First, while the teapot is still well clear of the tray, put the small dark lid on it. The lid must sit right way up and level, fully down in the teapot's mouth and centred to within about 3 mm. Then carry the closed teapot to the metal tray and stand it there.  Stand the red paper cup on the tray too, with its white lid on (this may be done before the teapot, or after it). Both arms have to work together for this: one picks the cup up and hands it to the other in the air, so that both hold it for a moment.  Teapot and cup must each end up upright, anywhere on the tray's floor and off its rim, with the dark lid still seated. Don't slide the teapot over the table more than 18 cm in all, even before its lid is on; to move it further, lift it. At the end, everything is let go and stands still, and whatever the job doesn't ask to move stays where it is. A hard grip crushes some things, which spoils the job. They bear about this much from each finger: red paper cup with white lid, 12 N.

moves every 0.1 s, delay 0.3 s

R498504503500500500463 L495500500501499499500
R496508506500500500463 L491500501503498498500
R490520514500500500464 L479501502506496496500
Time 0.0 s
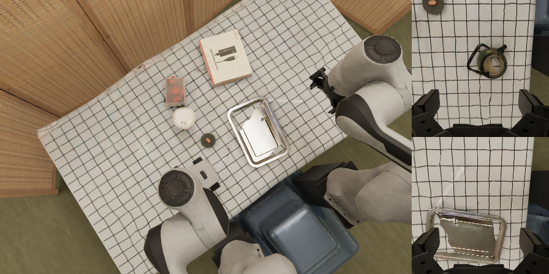C581 R588724316502600497555496417085e654637221 L486726247503600497556496417085e549637150

R485531521499500500478 L468502502510495493500
R485535520498500499493 L469503502509495493500
R482542521497502498500 L466505501510495491500
R480544522497504498500 L464506502511494491500
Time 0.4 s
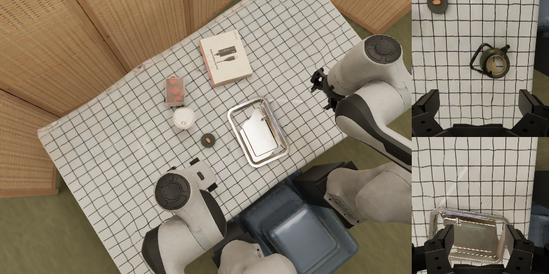C581 R586724319501600499555499417048e652636223 L482725247504600501559499419085e548637150

R476545524498507498500 L461506503512494490500
R480534519498506499500 L469505503508495492500
R477534519498509499500 L468505501508495492500
R474534520498512499500 L466505500509494492500
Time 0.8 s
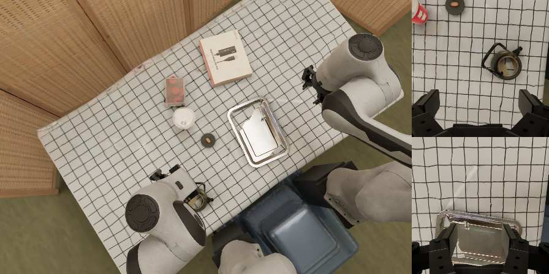C581 R582735324501600499554499416048e646632232 L473725247511598514563504423085e545636151

R470537522498516499500 L461505499512494491500
R475531516498513499500 L469505498509495493500
R474534517498514499500 L467505494509495493500
R472536518498516500500 L467504493510495493500
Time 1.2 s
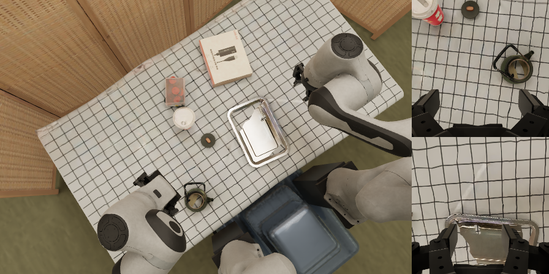C581 R576744330502600500545499411048e638630243 L463726246518595526569507428085e540634154

R469539520498518500500 L463503492512494492500
R475532516498514500500 L470504493509495493500
R472535515498515500500 L469504490509495493500
R469536515498517500500 L469503489509495492500
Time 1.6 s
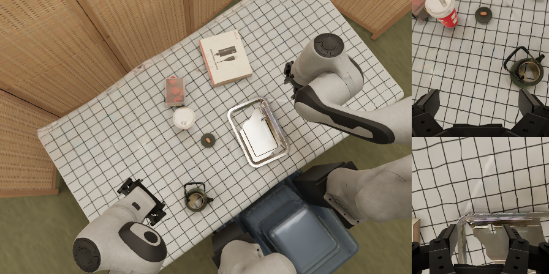C581 R570751334502600500534499406048e631630251 L456726244522591536573509432085e536633156

R465539515498519500500 L466502487511495491500
R461541511498520500500 L463501483512494490500
R458543508498520500500 L462501482512494490500
R456542505499520500500 L462501482512495490500
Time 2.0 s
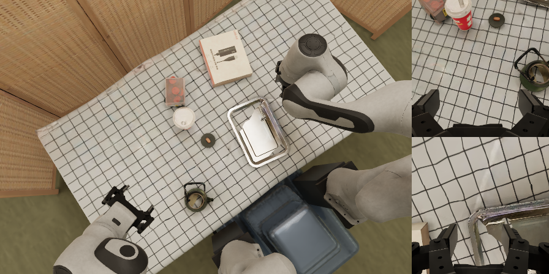C581 R563759337501600500520499402048e624631261 L447726240524585547578511439085e531632158

R454539498499519500500 L465501484510496492500
R453535493500519499500 L466501485508497493500
R454532489500519499500 L468501487506498494500
R456527484500519499500 L475502490504499495500
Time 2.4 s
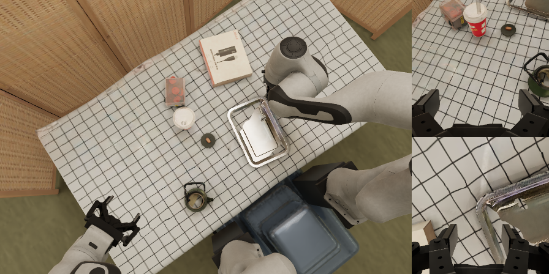C581 R552769338500600499501499400048e616635270 L436725234527575560584512447085e525632162

R457523480501518499500 L480503493503500497500
R459521478501518499500 L484503496
R461517474501518498500 L490502499
R462515472501518498500 L494502501
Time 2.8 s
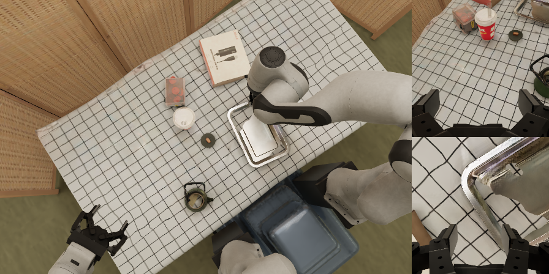C581 R539775333499600498482498402048e608638274 L429724229528571565586511450085e519631167

R463513470502518498500 L497502502
R474512480502513499500 L498502502
R475512480502512499500 L498502502
R475512479501513499500 L498502502
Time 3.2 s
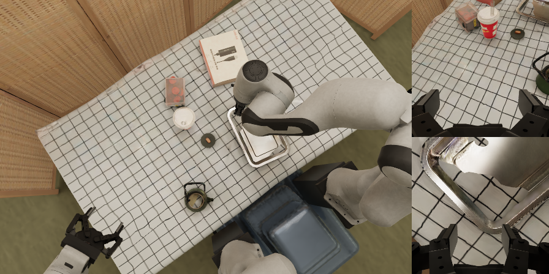C581 R528777323499600498465498406048e603640274 L427725228528571565586511450085e517631170

R471512474501514499500 L498502501
R476511480501511499500 L498503501
R474514477501508498500 L499502500
R473516476502507498500
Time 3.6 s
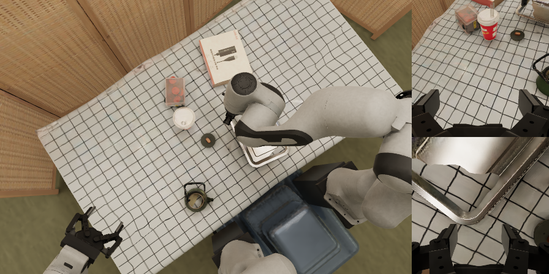C581 R521778315499600498453498412048e600641272 L427725229529570566586511450085e516631171

R470518473502507498500
R477517480501505498500
R476520479501503499500 L501498500
R477523482 L501498500
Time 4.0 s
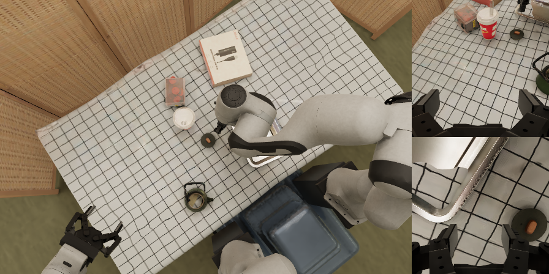C581 R514779307499600499446498416048e596642270 L426726229530570565585511449085e515631173

R477524482 L501498500
R481522486 L501498500
R483523489e475516495 L501498500
R486523492e476515494
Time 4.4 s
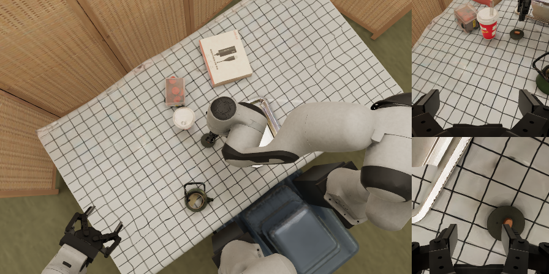C581 R508782299499600499445498417048e592644269 L426725229530570565586511449085e515631173

R488522494
R488521493
R489519494
R491518497499503500500
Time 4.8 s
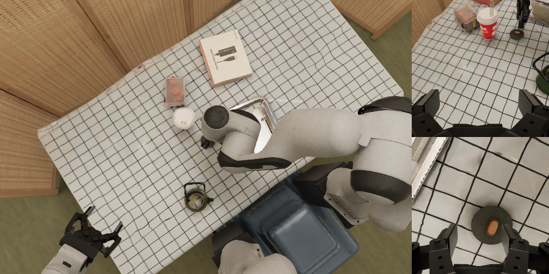C581 R504786296500600500446500416048e588647268 L426725229530570565586511449085e515631173

R492518498499503500500
R493519499500503500500e483512493
R494517498500503500500e484511492
R494516498
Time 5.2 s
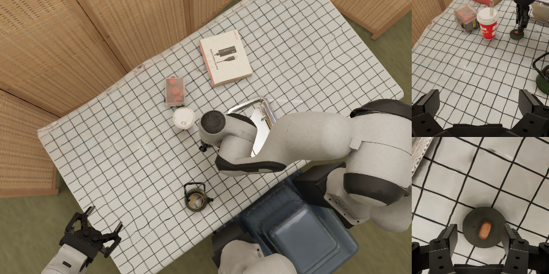C581 R503789294500600500447500415048e585648267 L426725229530570565585511449085e515631173

R494514497
R495512499
R495511501
R496510502 L501502500
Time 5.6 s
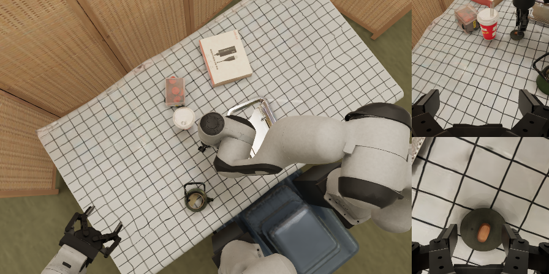C581 R502791293500600501445501416048e583650266 L426725229530570565585511449085e515631172

R496510501 L501502500
R496510501 L501502500
R496509500 L501502500
R497507500 L501502500
